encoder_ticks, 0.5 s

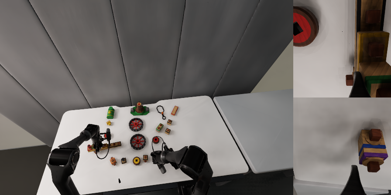R joints 49 103 -38 -40 59 -30, 203 -235 73, 19 -56 -81, 94 33 0, 45. L joints -10 106 -65 8 50 65, 331 263 70, -3 9 -100, -99 -17 1, 31. Camera -75 -47 1007, 65 -4 -76, -9 -100 -3
2611,3223,1611,1590,2714,1711,45,1940,3259,1308,2140,2617,2789,31

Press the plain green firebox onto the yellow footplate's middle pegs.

2611,3223,1611,1590,2714,1711,45,1942,3268,1313,2144,2599,2786,0
